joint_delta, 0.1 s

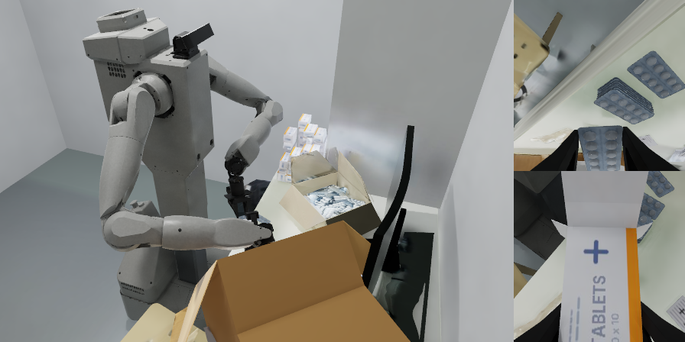R joints -22 -53 40 94 -3 13 89, 440 -231 91, -38 52 -77, 81 59 0, 51. L joints 49 31 -94 -119 -76 -40 64, 335 -94 86, 25 -28 -93, 73 69 -1, 35. Camera 818 -1210 1134, -29 77 -56, 94 35 0

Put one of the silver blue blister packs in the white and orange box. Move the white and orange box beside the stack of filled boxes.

R477494523493488519508496 L506487499506491493493497
